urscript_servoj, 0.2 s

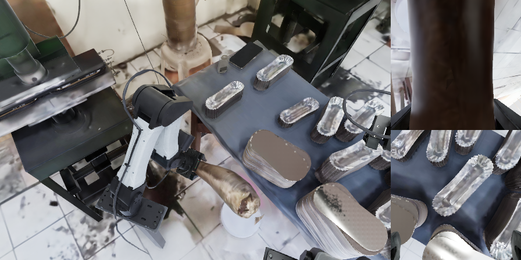R joints -12 77 99 -84 -6 -10, 278 -301 315, 48 0 -88, -1 -100 -1, 98. L joints -15 127 21 46 21 -99, 255 126 -121, 34 -47 -81, 90 -9 43, 59. Camera -120 1 790, 49 19 -85, 36 -93 0
servoj([-0.2061, 1.3430, 1.7292, -1.4590, -0.1042, -0.1778]) # right
rq_move(0) # right
servoj([-0.2684, 2.2225, 0.3657, 0.8006, 0.3737, -1.7314]) # left
rq_move(101) # left

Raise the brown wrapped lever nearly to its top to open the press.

servoj([-0.1436, 1.2886, 1.6443, -1.3614, -0.1126, -0.1672]) # right
rq_move(18) # right
servoj([-0.0841, 1.9742, 0.4126, 0.4652, 0.5341, -1.6294]) # left
rq_move(127) # left
